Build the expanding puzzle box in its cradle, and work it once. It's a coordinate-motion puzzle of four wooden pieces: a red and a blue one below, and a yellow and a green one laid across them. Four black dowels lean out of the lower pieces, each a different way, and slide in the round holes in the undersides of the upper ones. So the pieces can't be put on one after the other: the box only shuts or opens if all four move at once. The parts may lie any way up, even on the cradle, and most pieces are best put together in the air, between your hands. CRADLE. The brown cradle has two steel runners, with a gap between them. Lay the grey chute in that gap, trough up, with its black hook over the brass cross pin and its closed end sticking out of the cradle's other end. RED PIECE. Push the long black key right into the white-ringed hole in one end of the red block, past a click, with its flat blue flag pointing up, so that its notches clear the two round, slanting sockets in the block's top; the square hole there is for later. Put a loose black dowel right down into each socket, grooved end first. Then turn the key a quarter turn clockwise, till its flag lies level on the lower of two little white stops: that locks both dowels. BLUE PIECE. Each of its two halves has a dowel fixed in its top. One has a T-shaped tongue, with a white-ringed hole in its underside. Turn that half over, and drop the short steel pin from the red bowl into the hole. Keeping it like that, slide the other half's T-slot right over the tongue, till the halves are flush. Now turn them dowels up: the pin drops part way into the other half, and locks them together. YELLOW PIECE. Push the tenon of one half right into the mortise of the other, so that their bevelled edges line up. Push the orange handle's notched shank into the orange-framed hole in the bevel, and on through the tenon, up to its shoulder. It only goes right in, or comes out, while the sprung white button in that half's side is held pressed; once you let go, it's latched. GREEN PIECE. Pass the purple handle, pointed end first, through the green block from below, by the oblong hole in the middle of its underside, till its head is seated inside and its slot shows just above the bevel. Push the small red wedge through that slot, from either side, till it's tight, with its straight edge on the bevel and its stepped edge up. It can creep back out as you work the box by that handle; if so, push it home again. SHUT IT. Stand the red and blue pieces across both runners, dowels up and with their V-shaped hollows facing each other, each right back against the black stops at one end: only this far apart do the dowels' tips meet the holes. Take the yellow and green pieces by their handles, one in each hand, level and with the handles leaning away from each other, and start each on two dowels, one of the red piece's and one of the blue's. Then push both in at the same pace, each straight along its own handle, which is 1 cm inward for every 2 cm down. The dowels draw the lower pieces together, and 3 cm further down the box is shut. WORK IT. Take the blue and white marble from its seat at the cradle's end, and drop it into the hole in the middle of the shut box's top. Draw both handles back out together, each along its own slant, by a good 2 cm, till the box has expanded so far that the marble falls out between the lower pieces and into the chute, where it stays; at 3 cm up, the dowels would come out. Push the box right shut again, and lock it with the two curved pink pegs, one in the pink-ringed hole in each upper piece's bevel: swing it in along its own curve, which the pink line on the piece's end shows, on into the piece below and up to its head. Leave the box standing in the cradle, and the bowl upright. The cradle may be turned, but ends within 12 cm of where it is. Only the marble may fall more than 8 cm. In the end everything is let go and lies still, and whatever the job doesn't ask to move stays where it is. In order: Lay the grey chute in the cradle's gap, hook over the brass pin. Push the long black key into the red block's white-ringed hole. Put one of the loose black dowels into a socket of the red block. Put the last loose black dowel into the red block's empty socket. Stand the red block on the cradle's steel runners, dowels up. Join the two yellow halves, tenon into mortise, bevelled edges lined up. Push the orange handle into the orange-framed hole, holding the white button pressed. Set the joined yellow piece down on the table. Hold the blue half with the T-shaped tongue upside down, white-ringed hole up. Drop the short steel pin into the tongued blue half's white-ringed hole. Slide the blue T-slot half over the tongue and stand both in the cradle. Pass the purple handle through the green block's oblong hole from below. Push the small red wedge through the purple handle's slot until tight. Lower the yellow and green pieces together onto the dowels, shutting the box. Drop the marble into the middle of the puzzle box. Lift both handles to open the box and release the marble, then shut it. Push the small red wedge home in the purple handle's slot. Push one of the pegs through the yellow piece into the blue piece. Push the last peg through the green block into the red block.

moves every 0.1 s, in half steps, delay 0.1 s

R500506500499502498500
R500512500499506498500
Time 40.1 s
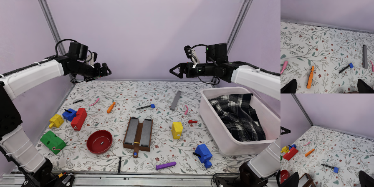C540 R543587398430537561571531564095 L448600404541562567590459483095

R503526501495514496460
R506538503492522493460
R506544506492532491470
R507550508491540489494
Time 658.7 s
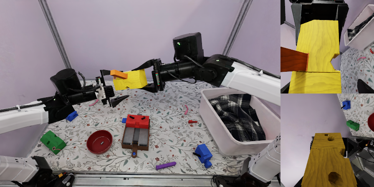C540 R494568349406530517522589461060 L484576353595496532520586454094

R499496498 L502486499
L500496500
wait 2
L500496500
hold
L500496500500500500460
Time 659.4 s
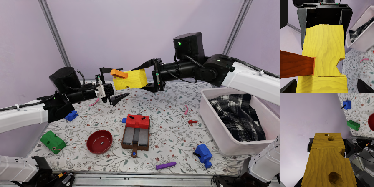C540 R494567349406530517521590461060 L484573353595494532521587455094

L500498500500500500460
L500498500500500500460
R500496500 L501506497498502501460
R500496500 L501506497498502501460
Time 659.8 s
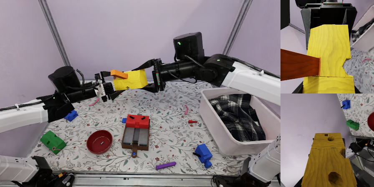C540 R494568349406530516522589461060 L484572354594492533522587456060

R499496503 L501508497498502501460
R500496500 L501506497
R500496500 L501506497
L501508497
L501508497
L501508497
R498496501 L501508497
L501508497
L501508497
L501508497
L501508497
L501508497
L501508497
L501508497
L501508497
L501508497
L501508497
L501508497
L501508497
L501508497
L501508497
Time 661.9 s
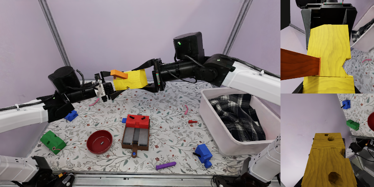C540 R494567349406530516522589461060 L484572353594492533522587456060

L502506499
R500496500 L502506499
R498496501 L502506499
L502506499
R498496501 L502506499
R501496502501500502515 L502506499
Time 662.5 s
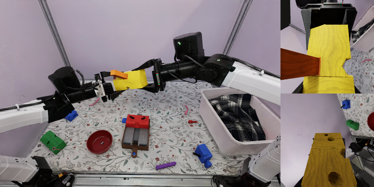C540 R494568349406530516522589461060 L484572353594492532523587456060

R501496502501500502515 L502506499
R498496501501500502514 L500506500
R500508500
R501510502 L501504502
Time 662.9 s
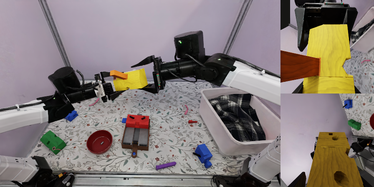C540 R494566349406529517521590462074 L484572353595492532522587455060

R500508500 L501504502
R500510500 L501504502
R500510500 L501504502
R500510500 L501504502
R500510500 L501504502
R500510500 L501504502
R500510500 L501504502
R500510500 L501504502
R500510500
R500510500
R500510500
R500508500
R501508502
R500508500
R500508500
R500508500
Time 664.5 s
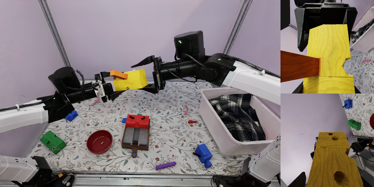C540 R494566349406529517521590462074 L484572353594492532522587456060

R500508500
R500508500
R500506500
R500504500
hold
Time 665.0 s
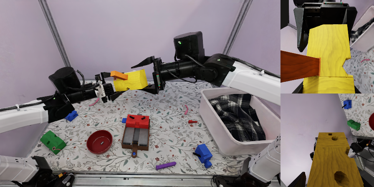C540 R494567349406529517521590461074 L484573353595493532521587456060

hold
R506500499
R511498499
R523494496
R536488494 L498494501
R552482491 L498492501
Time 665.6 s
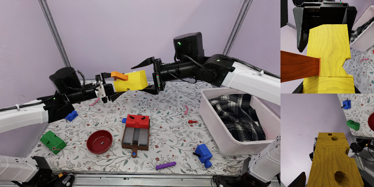C540 R494568349406530516522589461074 L484574353595494532521587455060

R566474491 L497490502
R570472490 L496488500
R568474490 L497490499
R554482490 L493496504499498498490
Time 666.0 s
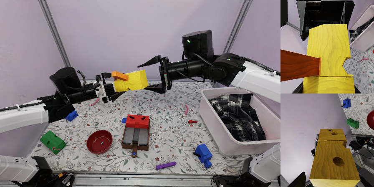C540 R500565348405529516521590460074 L484574353594494533521587454060

R545490491 L491502508497496499490
R534496495 L485516518490490499490
R522516495498500492500 L477512524490484490490
R507546496489498485500 L468506536488474482490
